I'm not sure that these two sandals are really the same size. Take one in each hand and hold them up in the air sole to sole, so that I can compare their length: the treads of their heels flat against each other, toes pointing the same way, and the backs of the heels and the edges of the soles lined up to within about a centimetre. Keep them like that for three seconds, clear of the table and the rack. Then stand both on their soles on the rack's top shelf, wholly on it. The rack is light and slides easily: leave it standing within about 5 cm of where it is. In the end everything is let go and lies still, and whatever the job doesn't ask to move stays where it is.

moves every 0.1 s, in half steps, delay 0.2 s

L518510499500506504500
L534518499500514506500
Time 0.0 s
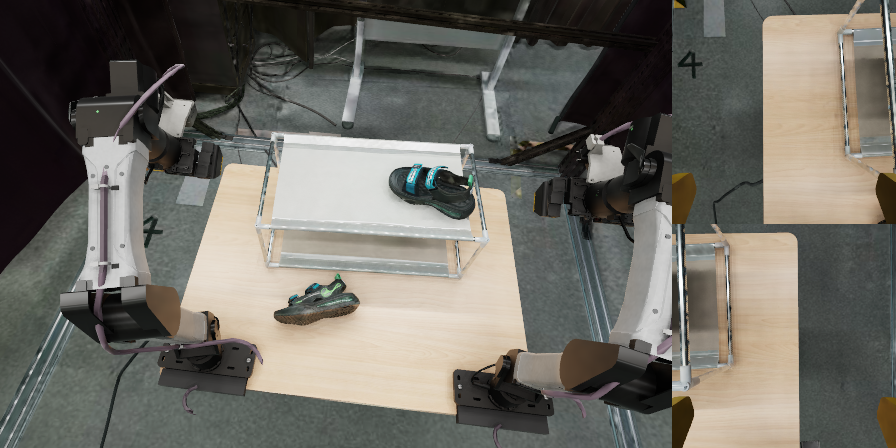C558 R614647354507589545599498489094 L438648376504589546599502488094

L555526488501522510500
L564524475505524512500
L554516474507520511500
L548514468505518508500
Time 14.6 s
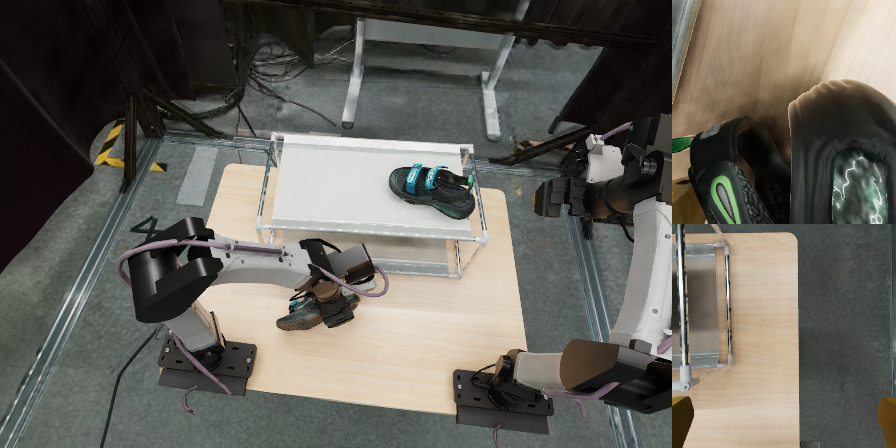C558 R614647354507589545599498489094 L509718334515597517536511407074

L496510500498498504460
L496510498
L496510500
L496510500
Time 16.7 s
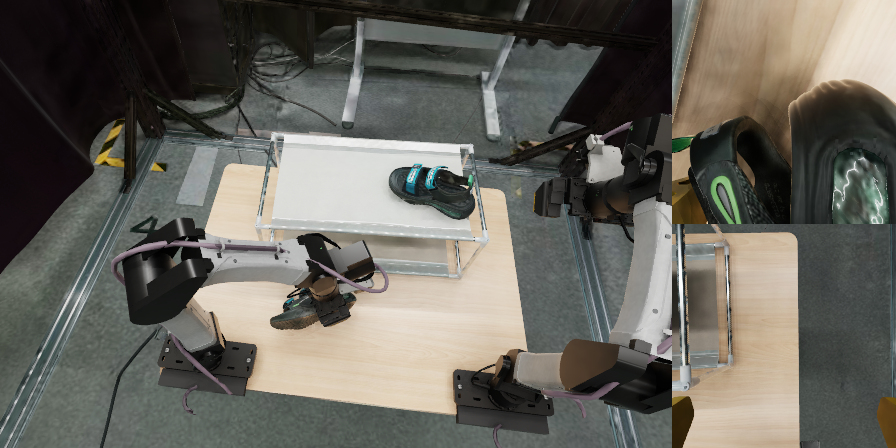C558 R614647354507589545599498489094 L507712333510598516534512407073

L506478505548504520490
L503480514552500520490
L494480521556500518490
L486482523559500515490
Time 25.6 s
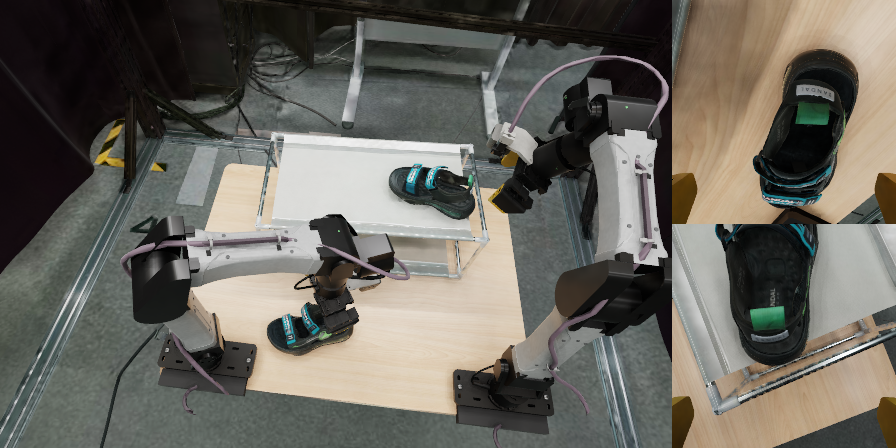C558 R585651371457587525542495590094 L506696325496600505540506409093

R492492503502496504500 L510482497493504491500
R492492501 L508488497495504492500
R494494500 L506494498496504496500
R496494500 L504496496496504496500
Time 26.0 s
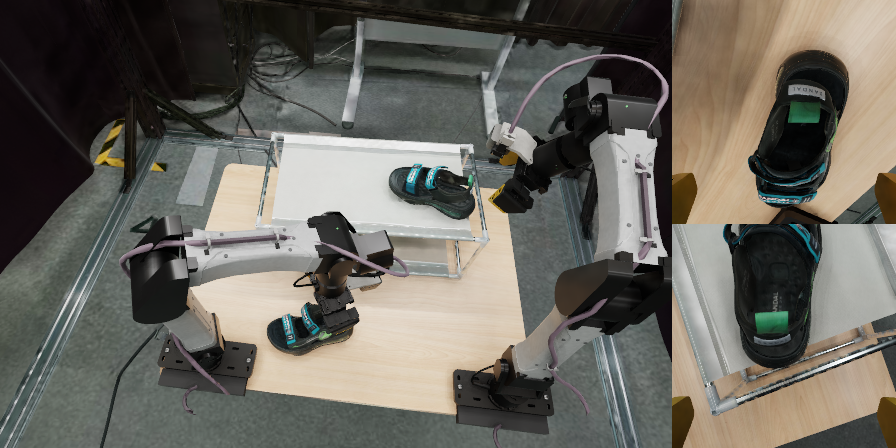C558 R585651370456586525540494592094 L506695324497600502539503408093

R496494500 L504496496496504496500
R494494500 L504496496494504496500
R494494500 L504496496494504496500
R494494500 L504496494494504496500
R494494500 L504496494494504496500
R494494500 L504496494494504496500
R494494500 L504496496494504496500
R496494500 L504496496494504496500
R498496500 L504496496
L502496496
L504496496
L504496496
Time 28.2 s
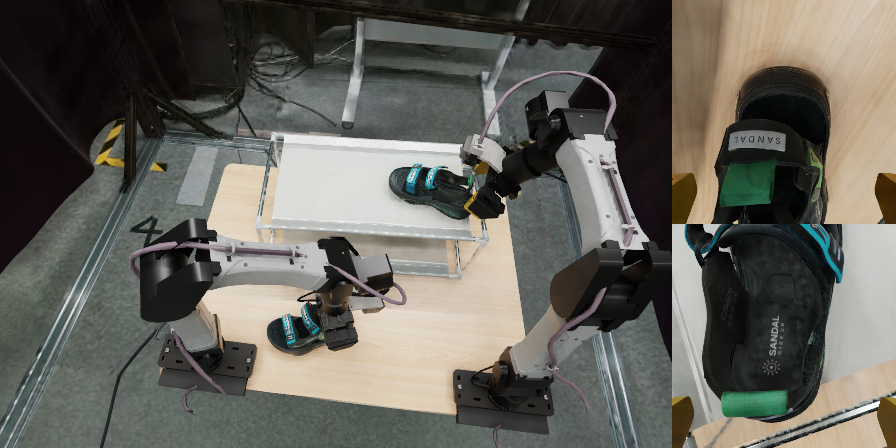C558 R577664374455587520538499593094 L508710319500600498525499403093

R489520493500504496500 L499532490
R491518491500504496500 L495528490496504500500
R492514495502504496500 L499524490
R492514495502504496500 L499522490
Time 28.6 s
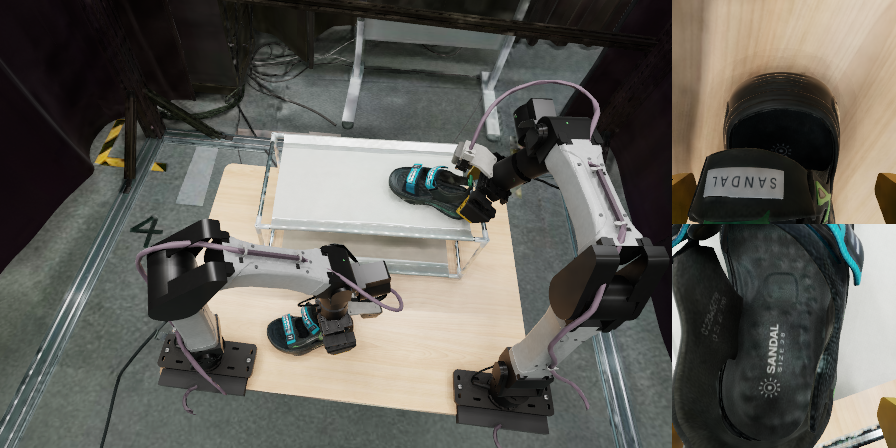C558 R575669375455587519538500592094 L508715319500600498524498403093

R494512495502504496500 L499522490496504502500
R493512493502504496500 L499520490
R495512492502504496500 L499518490
R495504492 L498512496498502500500
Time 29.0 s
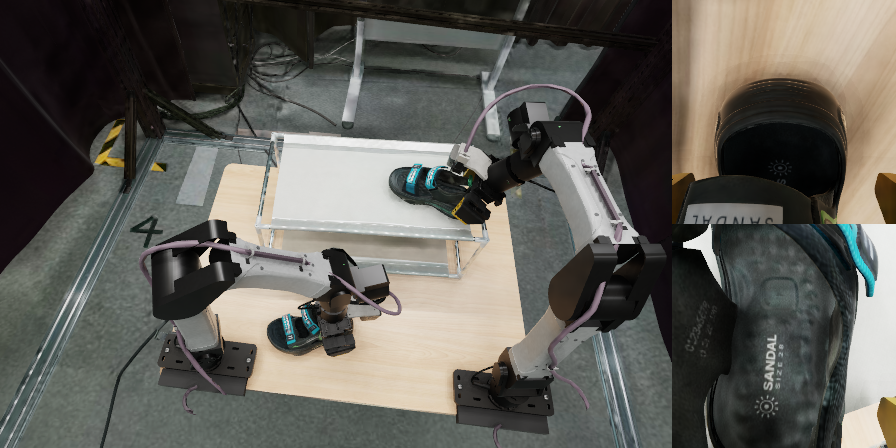C558 R573671376455587519538500592094 L508719319500600498524498403093

R498498494500502498500 L498506502502500500500
R498496494502502498460 L498504502502500500460
R500496496502502498460 L498502500500500500460
R500496496502502498460 L500502500500500500460
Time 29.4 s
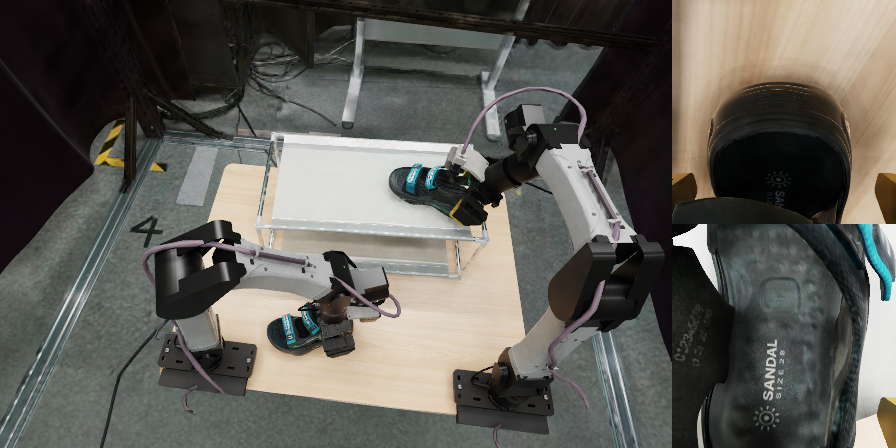C558 R573673376455587519538500592084 L508720319499600499523499403082

R500496496502502498460 L500502498498500500460
R500496496502502498460 L500502498498500500460
R500496496502502498460 L500502498498500500460
R500496496502502498460
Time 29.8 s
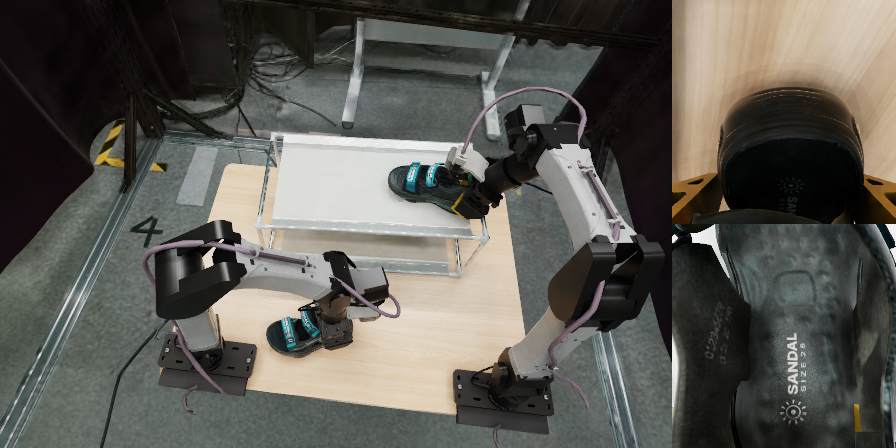C558 R573673376455587518539500592059 L508721319499600499523500403064

R500496496
R500496496
R500496496
R500496496
R500496496
R500496496
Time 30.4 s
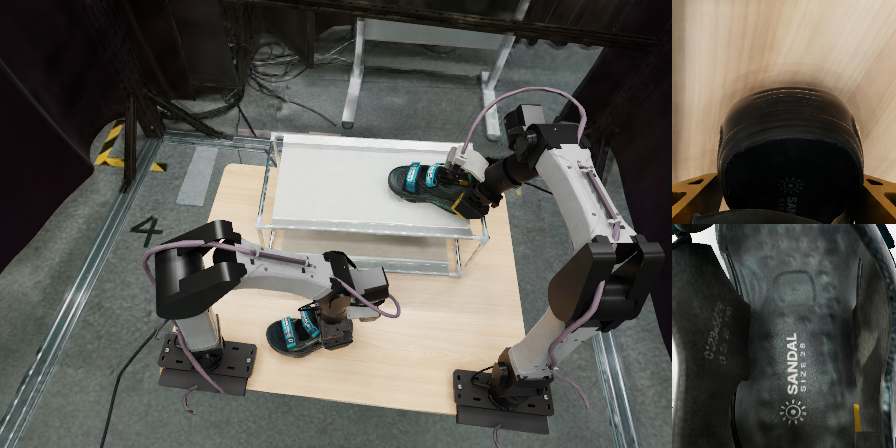C558 R573672376455587519539500592059 L508721319499600499523500403064

hold
hold
hold
hold
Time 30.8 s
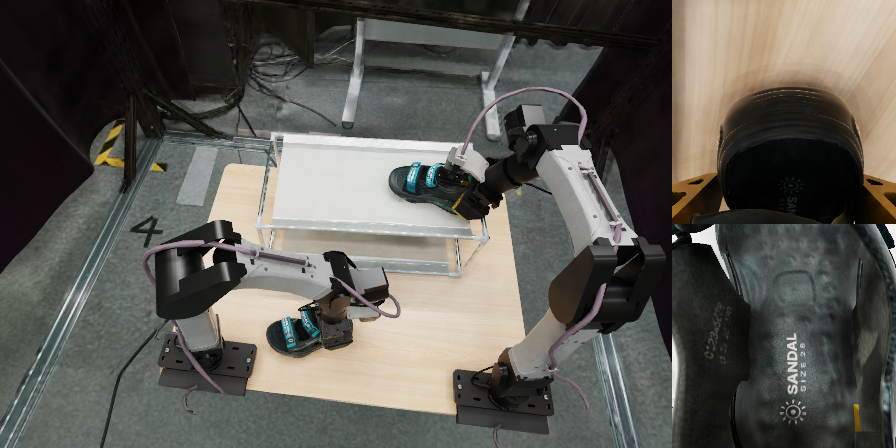C558 R573672375456588519540500592059 L508721319499600499523500403064

R498478502500500500490 L507464493498502496490
R500458502500500498490 L515426491495504492490
R486420495508506497490 L516394495501512482490
R471396492518512501490 L526372504509520467490
R452416474522520502490 L515384507517528461490
R441434463524526504490 L502410506519532462490
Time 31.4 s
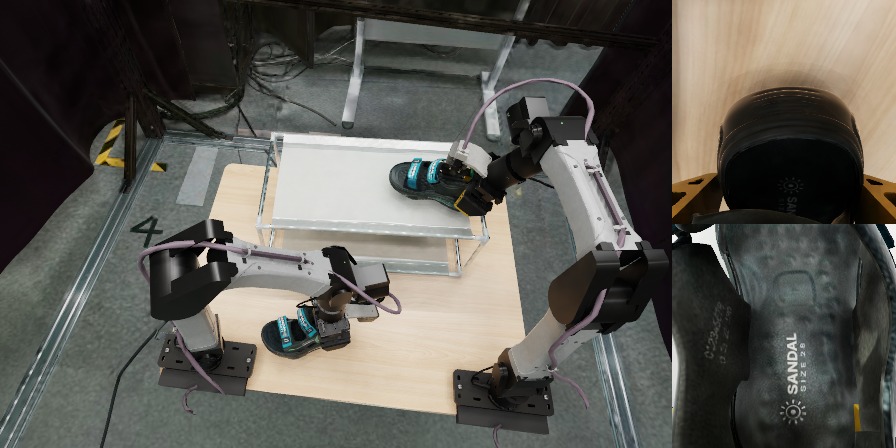C558 R572666374458588520540498592059 L506714317498600496522496402064

R453466466516524503490 L494440502518528472490
R457492463508526505490 L482454501518530478490
R455504467510528505490 L480456504522532478490
R459502467508526505490 L484452505522528476490
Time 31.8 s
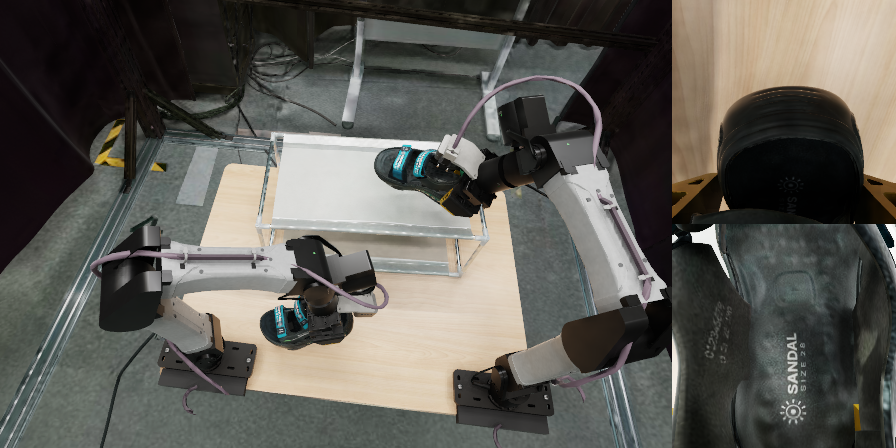C558 R561654367457582537546484587059 L506702317514599500509498400064

R459492461513526511490 L486452505524530474490
R459492463519528515490 L484456505526532474490
R465498465515526513490 L484460505524528478490
R467496463513526517490 L486460505526530476490
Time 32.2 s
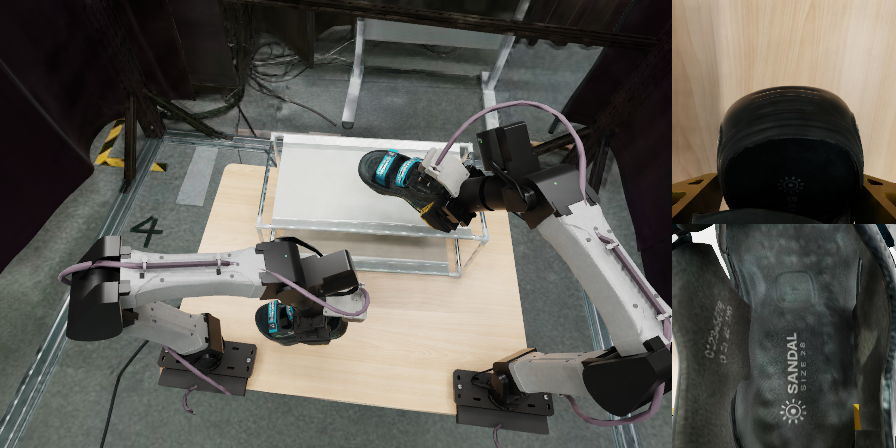C558 R551653360456576548553479582059 L503697315526597502495504400064

R463496465518526521490 L486462505526532474490
R472498472514522519490 L486468505524526478490
R475496470514522523490 L488468503526530476490
R473494468516524529490 L490470501528532474490
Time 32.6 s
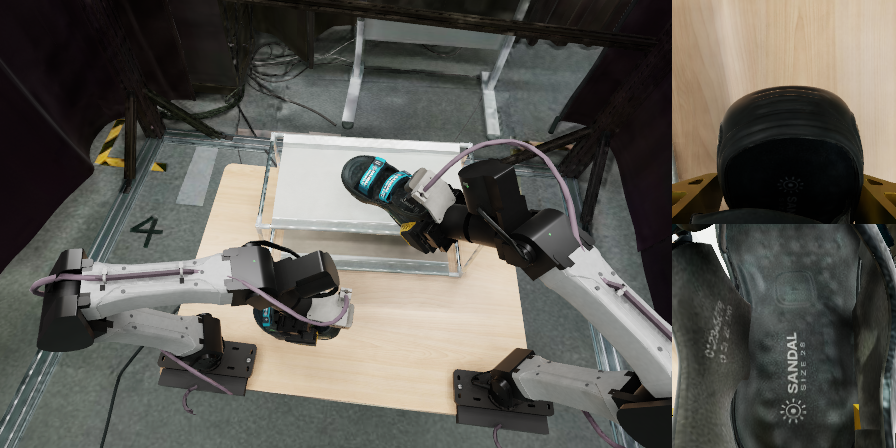C558 R542652350450564558559477577059 L500693315537593506482513403064

R482498475510520521490 L490472501524526480490
R488496473508520527490 L494472498526528478490
R481492469511520533490 L496474494528532474490
R478490452509516541490 L495470492532538469490
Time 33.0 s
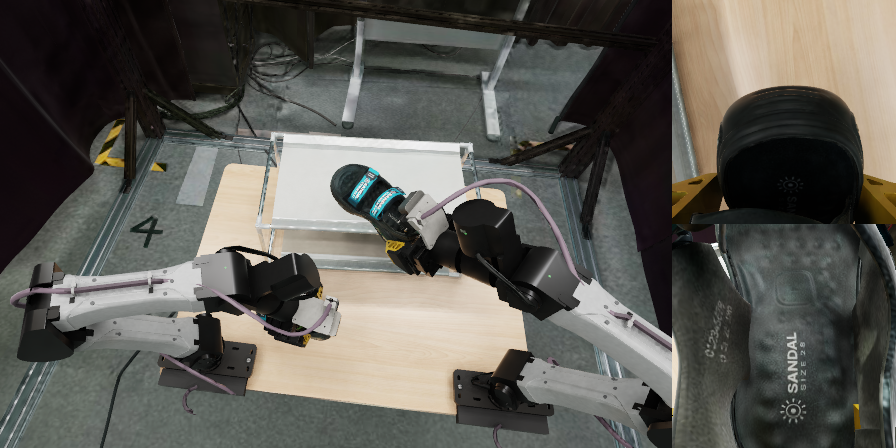C558 R535651342443551564565480574059 L498691314548587508471524408064

R484486451508516544490 L499466492533540467490
R494488454504518546490 L503466492536540469490
R498490456500518546490 L503468492538538471490
R505492459494516547490 L505464492540538471490
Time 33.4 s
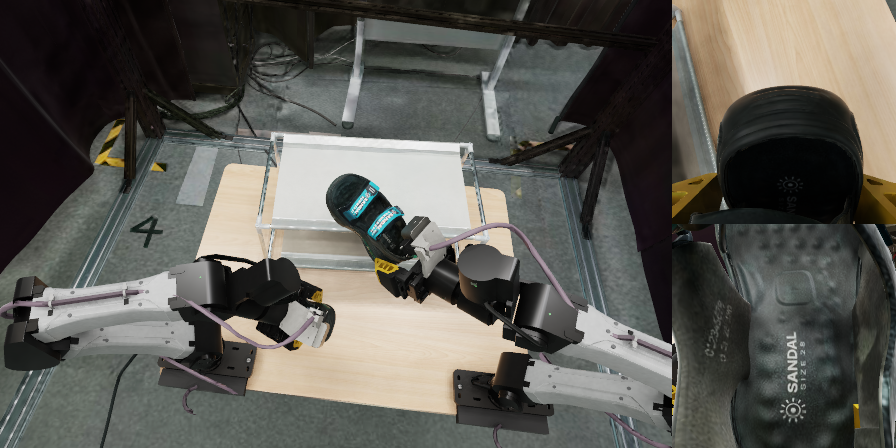C558 R529649330432531566567492574058 L497688312562578509461541418064

R509492463492516545490 L507462491540536469490
R515492465488514545490 L509460489542536469490
R517492466485512543490 L511456489542534469490
R522496470481510544490 L513452487544532468490
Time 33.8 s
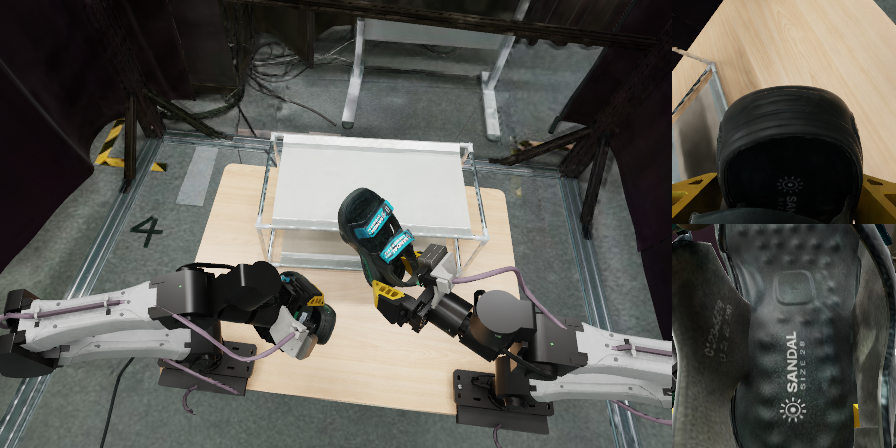C558 R527646319424511564565512575058 L498685311575565508455560434064

R524498472479510542490 L513448487544532468490
R526504474475508540490 L511444487544530468490
R528504476473506538490 L511442489544528468490
R528508480471506534490 L511438485545528466490
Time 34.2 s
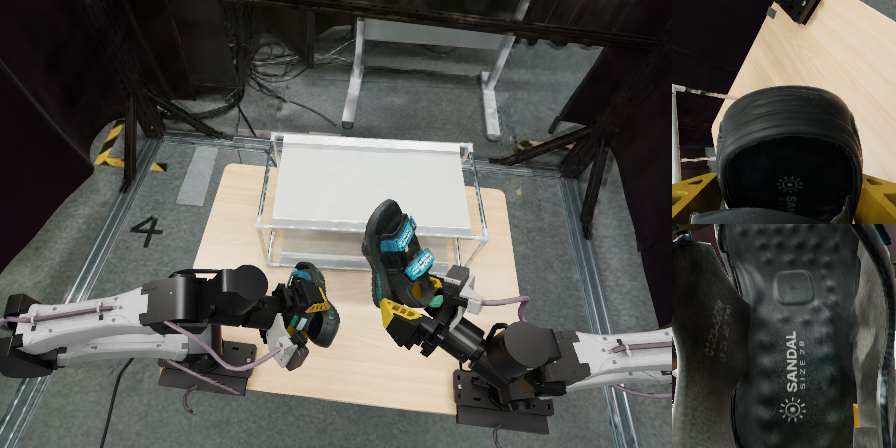C558 R530644310421495561556536575058 L501680309586551506456578455064

R526512480469504533490 L511436483545526466490
R527514484466502531490 L509432481545526466490
R529516486466502529490 L507428481545524466490
R527516488464500529490 L506424479545522464490
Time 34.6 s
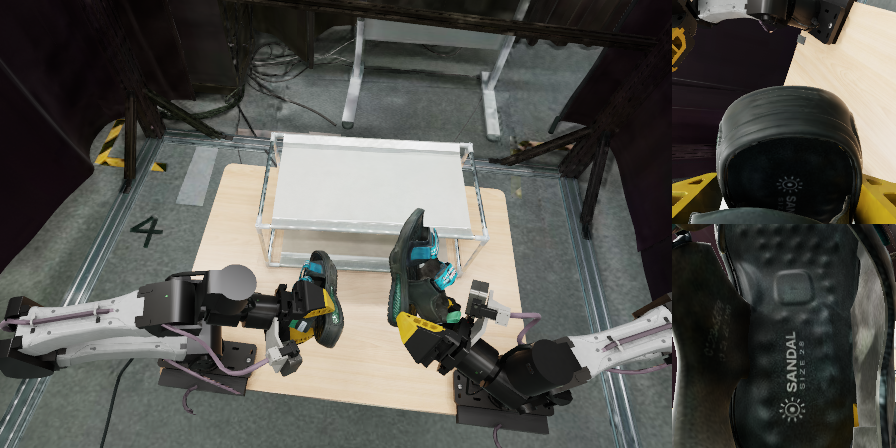C558 R534643304421486559541560569058 L504673307593536502465591477064

R525518490464500525490 L506420477547522462490
R521522492464498523490 L506412479547520462490
R521522492462496523490 L506408479545518464490
R515520493464496521490 L506408477543516464490
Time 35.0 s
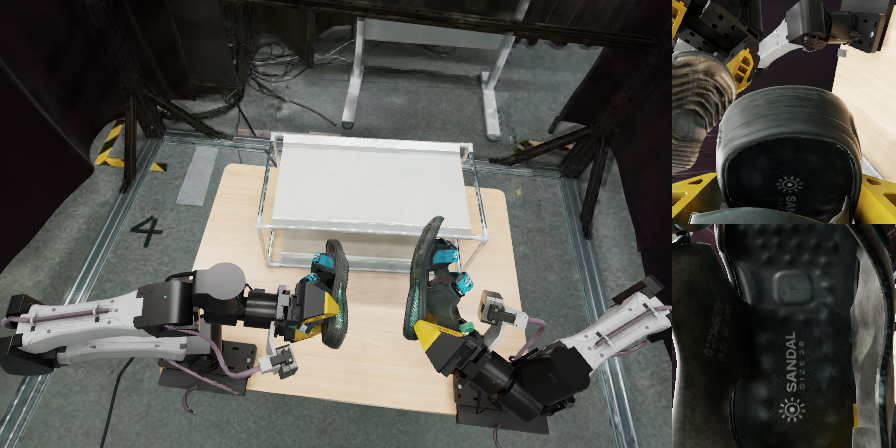C558 R539644300421482558523579557058 L506662305598519496481598500064

R511518493465494519490 L506402475543514462490
R487508493479496510490 L515404485535506465490
R467496493488496505490 L524414496528498472490
R465494493 L516432505518494478490
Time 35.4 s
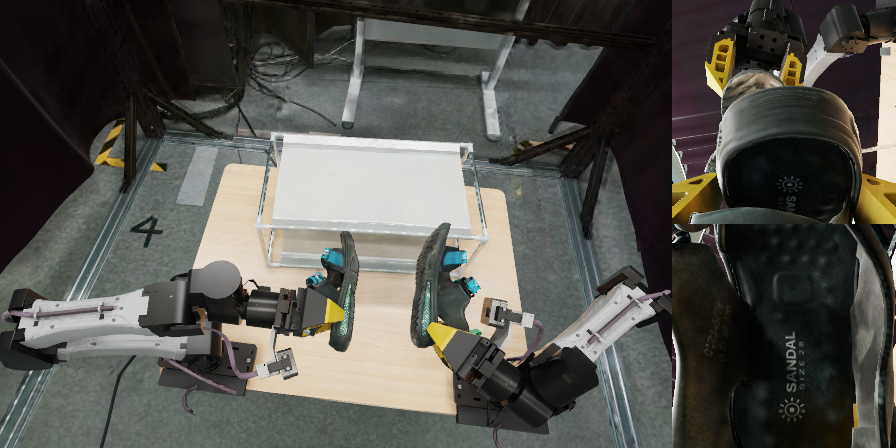C558 R542646298420482557508592539058 L510654301599506489496598521064

R463484493498494502490 L515444507511492483490
R466478497498494504490 L515442507507492483490
R470480496 L511444507505492486490
R477482494 L501444510505492486490
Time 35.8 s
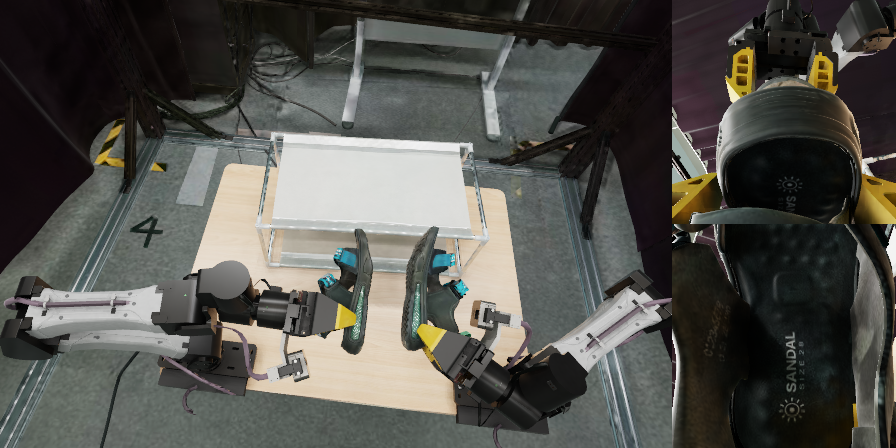C558 R538648298420484558507593536058 L515651300599503487501596528064

R485482493 L493438511505492482490
R490486497 L491444509503494482490
R492490499 L491452509503494484490
R492494499 L491462509503494488490
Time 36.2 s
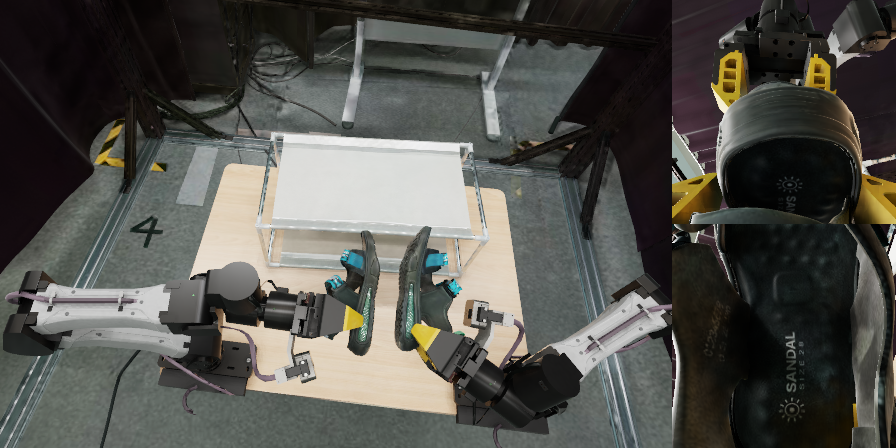C558 R536648298419483556505594535058 L517652300599504487500596529064

R494498500 L493470509501494488490
R494500500504502498490 L493476509501494490490
R494504500 L493484509501494492490
R494508500504504496490 L493490509502494494490
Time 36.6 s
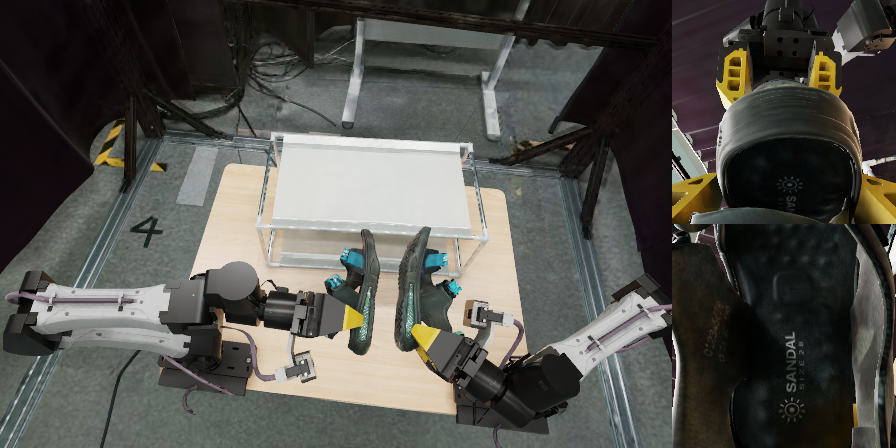C558 R536647298419482556504594535058 L517651300599502487502596529064

R492512499505504494490 L493486509501494492490
R492510499507504491490 L493478509501494490490
R492512501507504489490 L493474509501494490490
R492510503507504489490 L493474509501494490490
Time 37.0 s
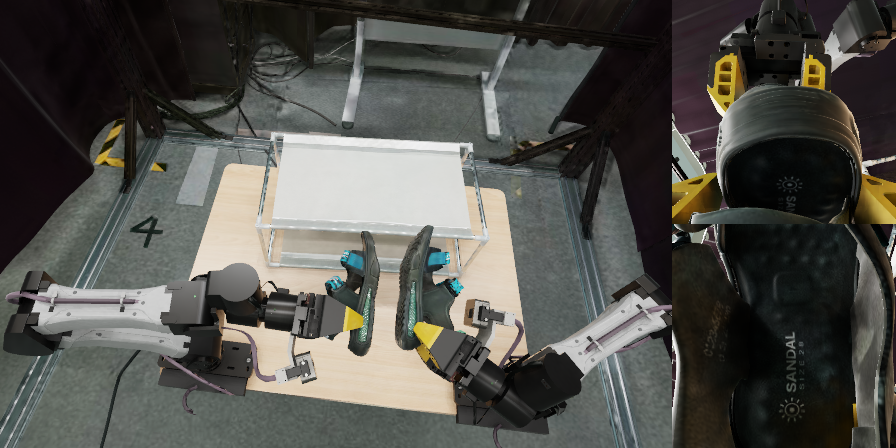C558 R536647298420481556501594533058 L517653300599504487500596529064

R494510502507504489490 L493474509501494490490
R494508500505504492490 L491474509501494490490
R494506500505504494490 L491476509501494492490
R494506502505504494490 L493476509501494492490
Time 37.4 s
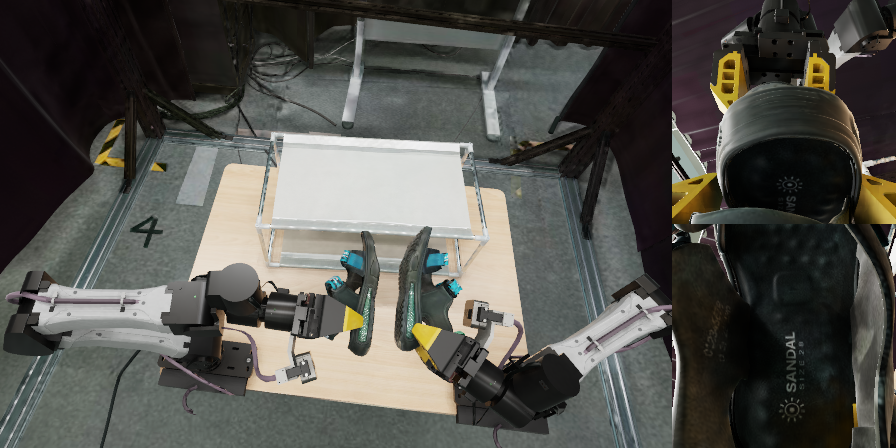C558 R536648298419482556503594534058 L517653300599503487501596529064

R494508502505504494490 L493474509501494490490
R494508500507504491490 L493474509501494490490
R492508501507504491490 L493476509501494492490
R494508500507504491490 L493476509501494492490
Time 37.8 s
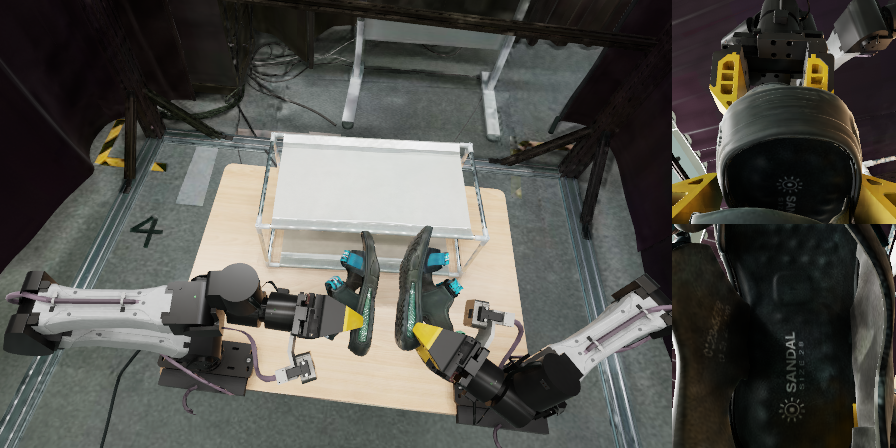C558 R536647298419482556502594533058 L517653300599503487501596529064

R494508500507504491490 L491476509501494492490
R494508502507504491490 L491476509501494492490
R494508502507504491490 L493476509501494492490
R486506501505504492490 L499472510505492490490
R482506497503504492490 L505472512507492489490
R478504496503502492490 L509470511509490491490
R480498498 L507470511509492491490
R482490501500502500490 L507464511509492489490
R480486500498502502490 L509456511511492487490
R480482498 L509454511511492487490
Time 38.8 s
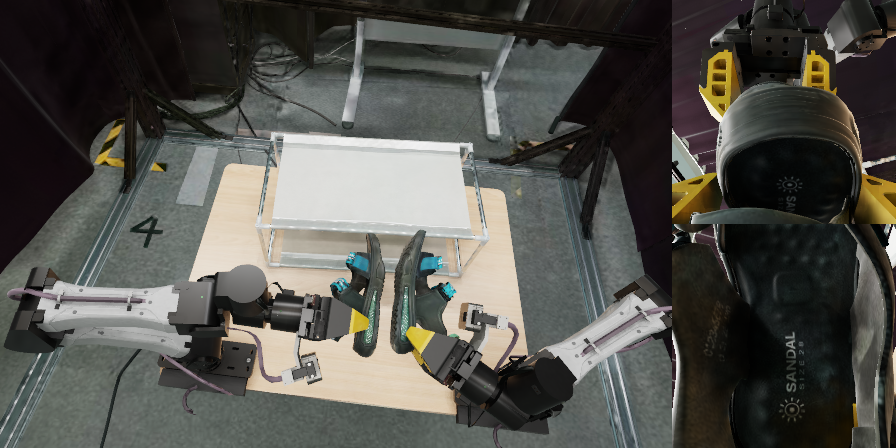C558 R534650297419484556505594534058 L519655300599505487499595531064

R484482497 L503450512509492485490
R490480499 L497442510507492483490
R492478501 L495438508505492482490
R492478501 L495438508503492482490
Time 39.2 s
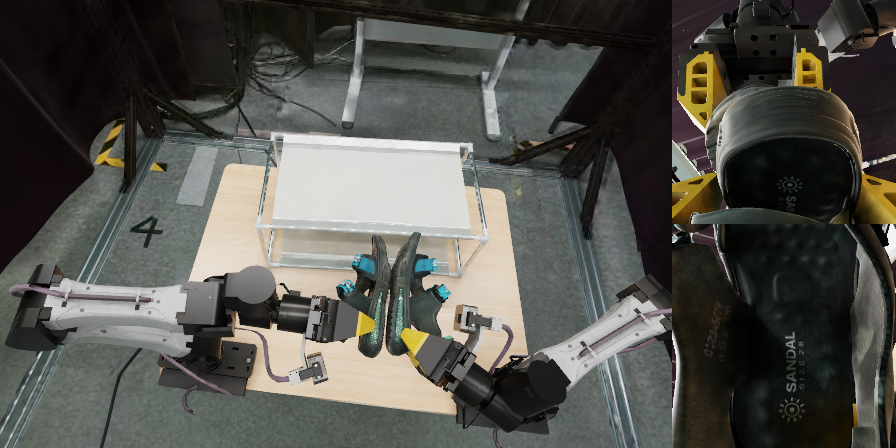C558 R533650297419484557505594533058 L521657300599508488497594535064

R492478501 L493438509503494482490
R492478501 L493440511503494484490
R492480501 L493442509503494484490
R492480501 L493440509503494484490
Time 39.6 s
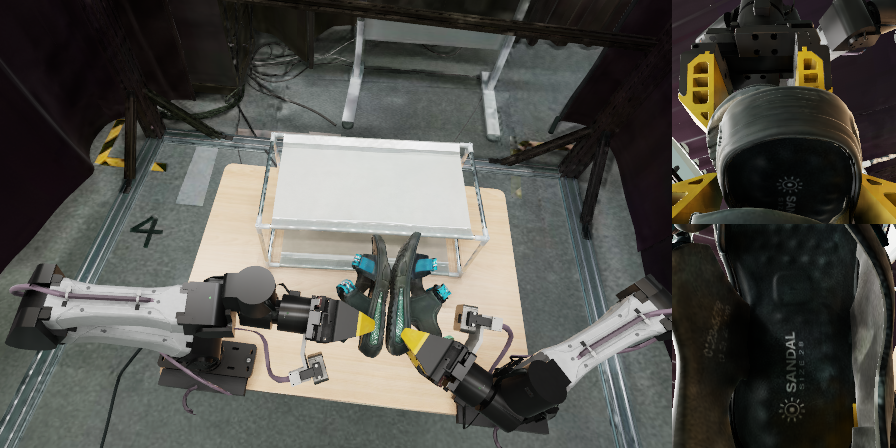C558 R533650297419484557505594533058 L521656300599507488497594535064

R494486500 L493440509503494484490
R494488502 L493440511503492484490
R494488502 L493440511503492484490
R494488500 L493440511503492484490
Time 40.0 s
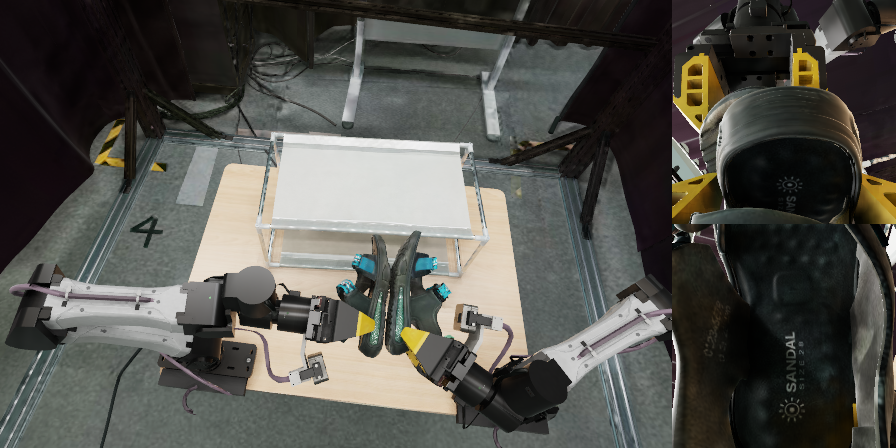C558 R532649297419484557504594533058 L521656300599507488497594535064

R494488500 L493440509503494484490
R494488500 L493440509503494484490
R494488500 L493440509503494484490
R494488500 L493440509503494484490
R494488500 L493440509503494484490
R496492498 L495454508503494486490
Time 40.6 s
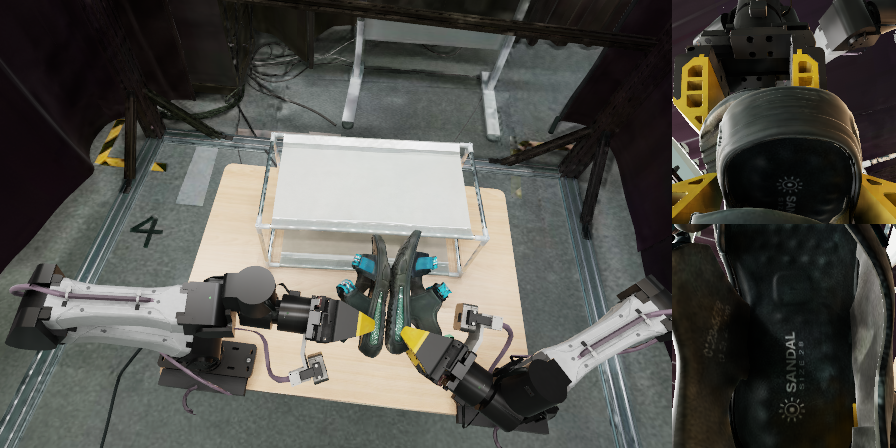C558 R532649297420484557504594533058 L521656300599507488498594535064

R496498498 L497474508501494492490
L496484504502496494490
L498486502
L498486500
